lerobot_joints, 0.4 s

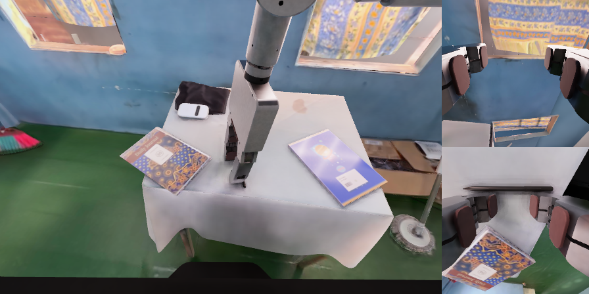R joints 33 95 -9 -77 -53 -81 -21, 400 -34 13, -3 11 -99, -99 -14 1, 64. L joints -140 -12 4 35 -55 76 33, 654 834 108, 95 -25 17, -17 4 98, 102. Torso joints 0. Base. Head 0 50. Camera 62 -1 503, 65 0 -76, 1 -100 0
{"right_j1.pos": 33.0, "right_j2.pos": 95.4, "right_j3.pos": -8.6, "right_j4.pos": -77.4, "right_j5.pos": -53.0, "right_j6.pos": -81.1, "right_j7.pos": -21.1, "right_grip.pos": 63, "left_j1.pos": -139.8, "left_j2.pos": -12.1, "left_j3.pos": 3.5, "left_j4.pos": 35.1, "left_j5.pos": -54.5, "left_j6.pos": 75.6, "left_j7.pos": 33.0, "left_grip.pos": 100, "t1.pos": 0.1, "forward.pos": 0.0, "left.pos": 0.0, "turn_left.pos": 0.0, "pan.pos": 0.0, "tilt.pos": 49.7}

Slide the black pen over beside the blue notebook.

{"right_j1.pos": 35.4, "right_j2.pos": 92.5, "right_j3.pos": -11.1, "right_j4.pos": -81.7, "right_j5.pos": -51.9, "right_j6.pos": -78.4, "right_j7.pos": -12.7, "right_grip.pos": 66, "left_j1.pos": -139.8, "left_j2.pos": -12.1, "left_j3.pos": 3.5, "left_j4.pos": 35.1, "left_j5.pos": -54.5, "left_j6.pos": 75.6, "left_j7.pos": 33.0, "left_grip.pos": 100, "t1.pos": 0.1, "forward.pos": 0.0, "left.pos": 0.0, "turn_left.pos": 0.0, "pan.pos": 0.0, "tilt.pos": 49.7}
